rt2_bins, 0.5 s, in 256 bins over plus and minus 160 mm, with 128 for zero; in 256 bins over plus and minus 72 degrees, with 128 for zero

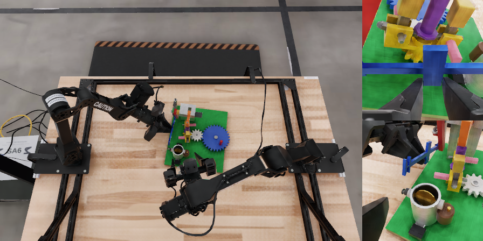R -36 16 128, 84 25 -49, 28 -96 -1, 79. L 111 76 56, -31 -83 -47, -93 15 34, 14. Camera -306 25 1042, 42 0 -91, 0 -100 -1

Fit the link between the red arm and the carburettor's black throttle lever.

0 128 128 128 128 128 128 0 127 128 121 126 116 129 255
